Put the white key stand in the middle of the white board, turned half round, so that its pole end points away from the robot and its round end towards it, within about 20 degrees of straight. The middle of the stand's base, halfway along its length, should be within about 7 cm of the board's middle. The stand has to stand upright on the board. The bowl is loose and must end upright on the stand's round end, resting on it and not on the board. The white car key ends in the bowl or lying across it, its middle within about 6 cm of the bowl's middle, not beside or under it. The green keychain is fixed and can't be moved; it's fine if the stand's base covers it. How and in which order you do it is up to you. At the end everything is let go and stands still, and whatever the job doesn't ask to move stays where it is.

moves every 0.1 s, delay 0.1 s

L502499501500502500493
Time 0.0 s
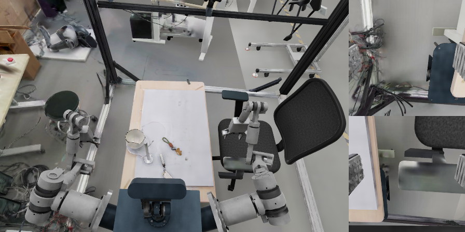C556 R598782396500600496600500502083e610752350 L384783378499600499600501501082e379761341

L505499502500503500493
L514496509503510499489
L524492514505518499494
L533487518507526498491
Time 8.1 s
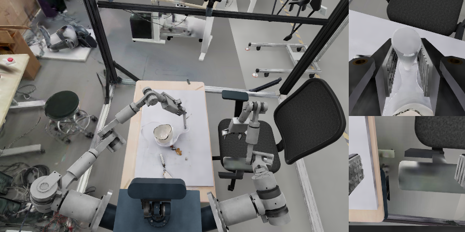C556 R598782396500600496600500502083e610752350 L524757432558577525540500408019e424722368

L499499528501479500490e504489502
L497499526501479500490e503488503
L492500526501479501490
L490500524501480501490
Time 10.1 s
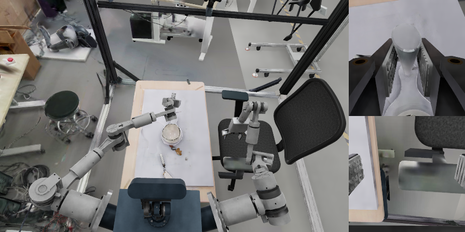C556 R598782396500600496600500502083e610752350 L508769456511576564598500482019e436715365

L499504500
L500502500
hold
hold
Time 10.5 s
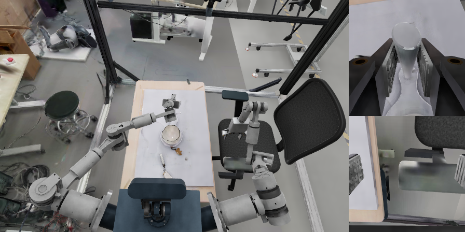C556 R598782396500600496600500502083e610752350 L508770456512576564598500482019e435715365

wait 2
L500501499500500500530
L500501499500500500530
L499501500499500500528
L499500501500500500510
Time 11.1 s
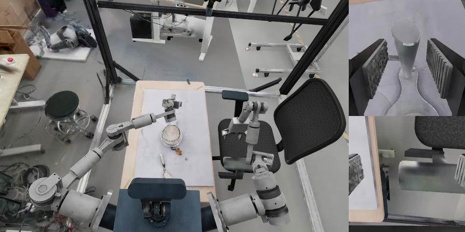C556 R598782396500600496600500502083e610752350 L508771455512576563598500482046e435715365

hold
hold
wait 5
R498500499500500500487 L500497497
R495500499500500500487 L499494495
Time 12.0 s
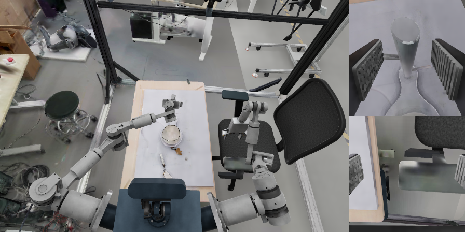C556 R597782395500600497600500502074e609753350 L508770454512576564598501482047e434715366

R483500497501498500479 L497483486
R472500494502497500490 L496472477
R457500490504496501485 L492469473e479485514
R446500488505496501489 L487469471499501500500e476483515
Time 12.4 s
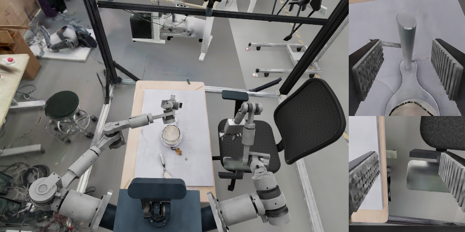C556 R586782393500600500600500505055e603755349 L506761445512577563598500482047e428714369

R441501487504495500482e469507495 L471478474498501501500
R439502486504494501491e469506494 L461489474497500500500
R439506486505494501494 L449498473496500501500
R438509486505494501500 L443501472496500501500
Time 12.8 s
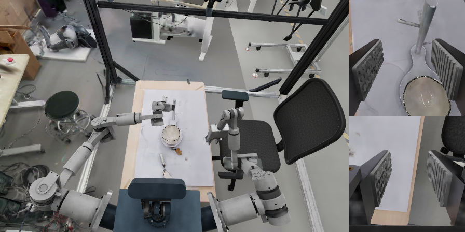C556 R560784387499600507599500512035e589758345 L490754433511579560598501481047e412713374

R437511485504494501500 L440504471495499501500
R438513485504495501500e475504489 L440506471495500500500
R438514485504494501500e481502491 L439508471495500500500
R440515485505493501500 L439511470495499501500e454525487
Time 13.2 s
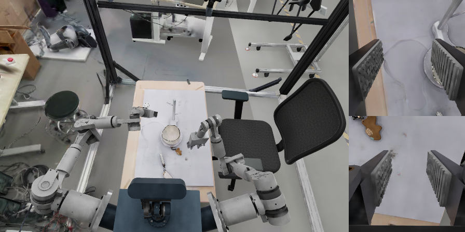C556 R530790381496599515598500521035e574760339 L460757418509584553598501481047e388721372

R439515485505494501500 L441511470496500501500e457527483
R439515484504495501500e477496494 L441512470495500501500
R441513485503495502500e481493500 L441511470495500501500
R444513486504494501500 L442510471495500500500
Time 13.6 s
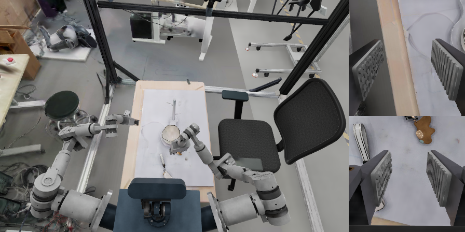C556 R507796376493598520596501528035e565760336 L438761407508587548598501481047e373730365

R455511489503496501500 L451509476496499501500e465518475
R465508490502497500500e488491505 L461508482497499501500e507551469
R480504495e499489514 L479504488
R492501499501498500500 L495505492498499498500
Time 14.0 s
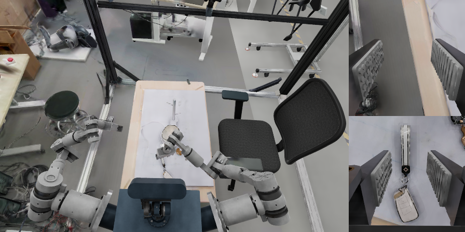C556 R491799372491597523595501532035e559757336 L420764399506590544598502482047e366741356

R498501501 L500502497
Re502498505 Le507506497
Re502498505
hold
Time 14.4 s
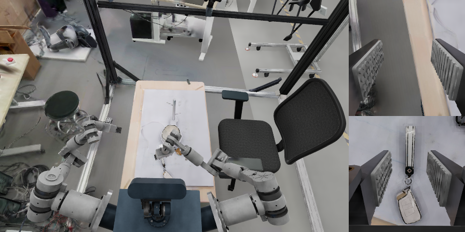C556 R491799372491597524594501533035e560756338 L421764398507590544598501482047e371747353

hold
hold
R500501502
R500502504500502500500
R500509506e508494512
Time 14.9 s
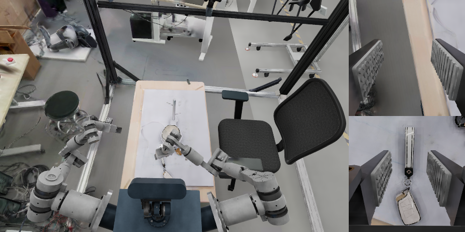C556 R491800372491597524595501532035e561756339 L421764398507590544598501482047e372747353

R500516509500502500500e512493516
R502525512
R499532509
R499534507
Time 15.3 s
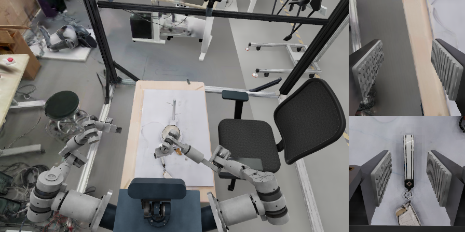C556 R489809377491597524595501530035e564754342 L421764398507590544598501482047e372747353

R499534507e508498506
R499528506e507494510
R502521507
R500512504
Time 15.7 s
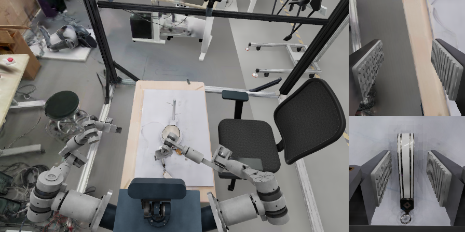C556 R489822380491597524595501530035e566755343 L421764398507590544598501482047e372747353

R500506500
R500502500500499500465e503495507
R500500500500499500465e503494508
R501499502501500499476
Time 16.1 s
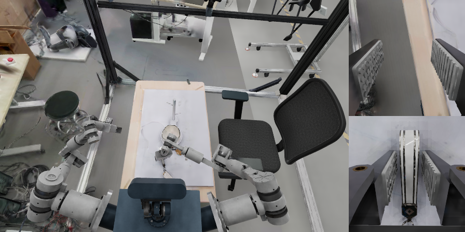C556 R489823380491597524595501531014e567754344 L421764398507590544598501482047e372747353

R501500501500500500486
R500500500500500500486
R500500500500500500486
R499495500
R500490500
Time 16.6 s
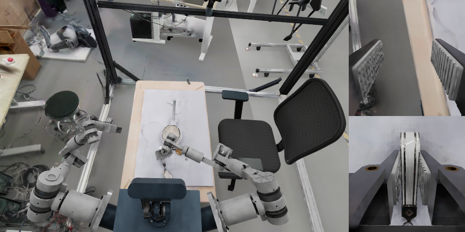C556 R489822379492597524595501531014e567752346 L421764398507590544598501482047e372747353

R500478500
R500468500e499483517
R499475502e500483517
R500485504
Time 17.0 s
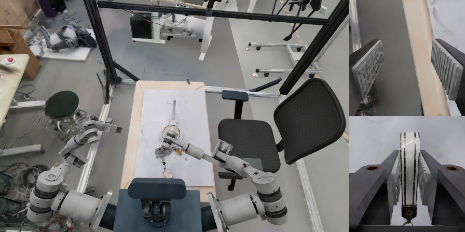C556 R489812380491597524595501531014e567749349 L421764398507590544598501482047e372747353

R500494501
hold
hold
hold
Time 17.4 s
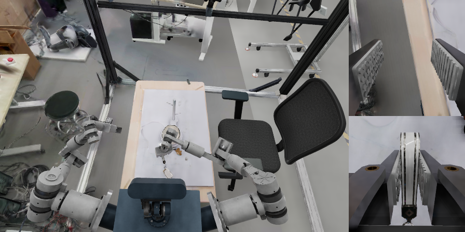C556 R489811380492597524595501531014e567747351 L421764398507590544598501482047e372747353

R499497502
R498494505500498500490
R494483518502491501490
R491472530504487501490
R487462545505482502490e506464530
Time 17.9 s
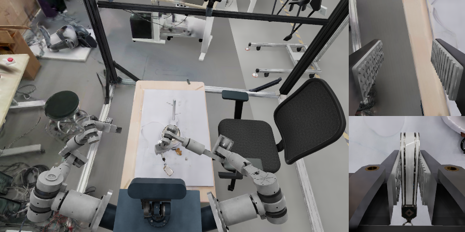C556 R487804386488596525591501542014e567742356 L421764398507590544598501482047e372747353

R483455556505476503490e507457532
R485459563506475503490
R483466563506475505490
R485479558505477505490
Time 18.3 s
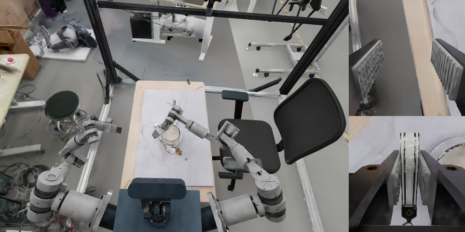C556 R478788411471593525567501575014e568728365 L421764398507590544598501482047e372747353

R486491551503479504490
R492499536502486504490
R496503522502492504490
R501509509502495504490
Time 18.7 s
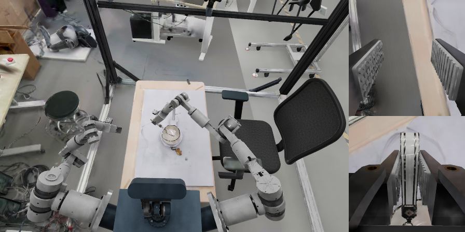C556 R474786429459589521546500589014e569723368 L421764398507590544598501482047e372747353

R506513500502499505490
R508517497503500507490
R510520496504500507490
R510521495503500507490
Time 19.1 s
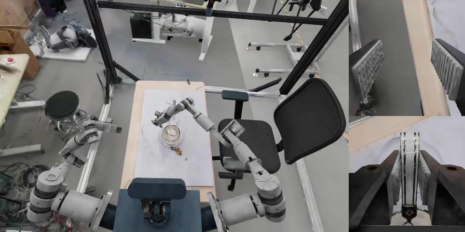C556 R477793428450583526546500589014e578732365 L421764398507590544598501482047e372747353

R510520495503500507490
R509516497503500505490
R507513497502500504490
R504508498
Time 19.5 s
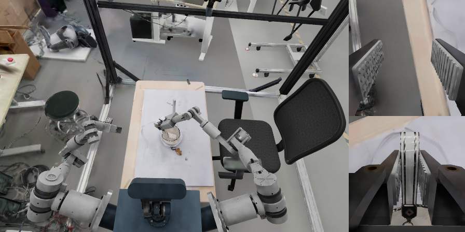C556 R480799426444578529546501589014e585740361 L421764398507590544598501482047e372747353

R502504499
hold
hold
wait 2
R500500500500500500523
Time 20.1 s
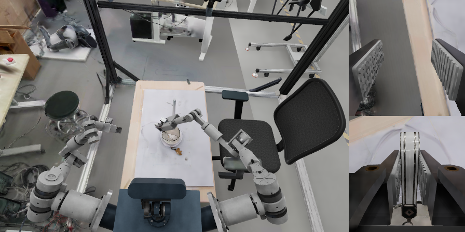C556 R480800426444578529546501589014e586742360 L421764398507590544598501482047e372747353

R500500500500500500523
R500500500500500500521
R500500500500500500507
hold
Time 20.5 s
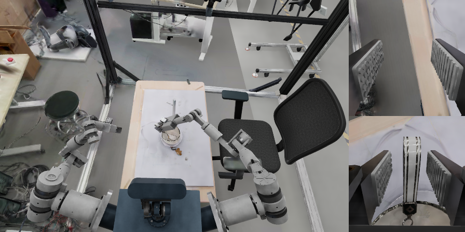C556 R480800426444578529546501589035e587742360 L421764398507590544598501482047e372747353

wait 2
R502498499
R503496498
R510486495
R517477492
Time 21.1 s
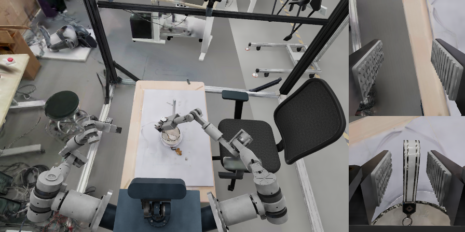C556 R482796425443577529546500589035e590741361 L421764398507590544598501482047e372747353

R523469491
R528465488
R525468490
R521474492
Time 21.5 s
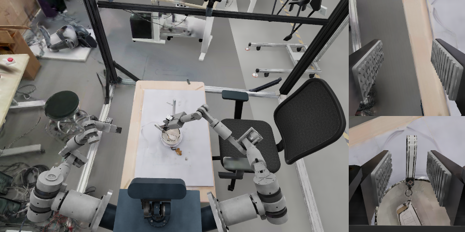C556 R493781419443577529545500589035e600738362 L421764398507590544598501482047e372747353

R513484496e511499499
R506493499e503502498
R502498499
hold
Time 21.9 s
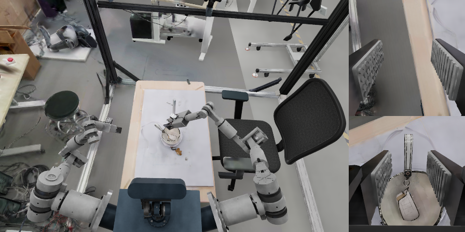C556 R496778419443577529546500589035e604737363 L421764398507590544598501482047e372747353

hold
hold
hold
hold
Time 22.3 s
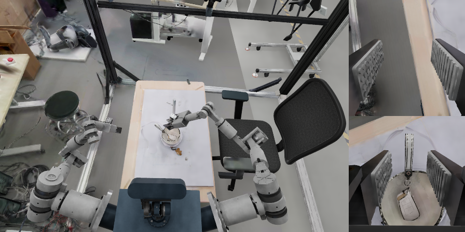C556 R496778419443577529546500589035e604737362 L421764398507590544598501482047e372747353

hold
hold
hold
hold
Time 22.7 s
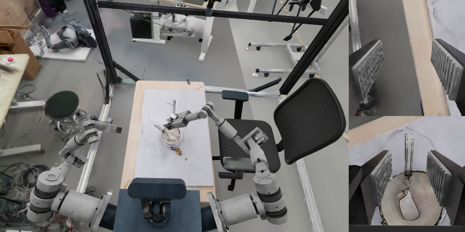C556 R496778419443577529546500589035e604737362 L421764398507590544598501482047e372747353

hold
hold
hold
hold
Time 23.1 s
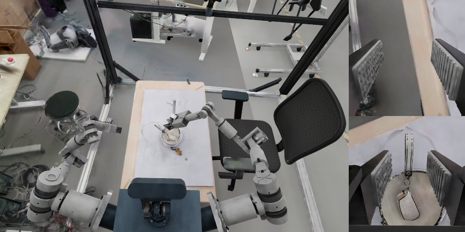C556 R496778419443577529546500589035e604737362 L421764398507590544598501482047e372747353

done
